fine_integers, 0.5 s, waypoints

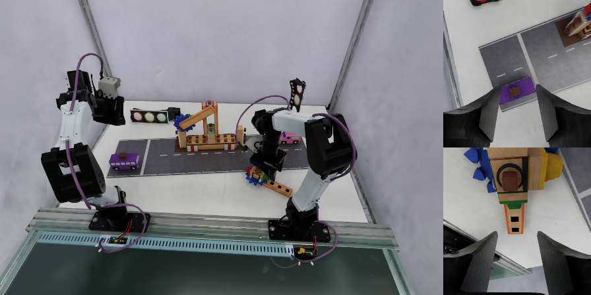R 195 -235 73, 1 1 -100, 86 -51 1, 54. L 283 351 238, 77 -16 -62, -23 -97 -4, 48. Camera -459 -83 819, 72 5 -69, 6 -100 -1
19508,-23550,7292,-27286,-15546,-251,5447,28304,35115,23761,27459,-3480,13362,4781

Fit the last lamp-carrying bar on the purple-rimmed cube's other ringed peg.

19075,-23781,7400,-27209,-15612,44,5316,28846,34759,23776,27121,-3611,13027,4792
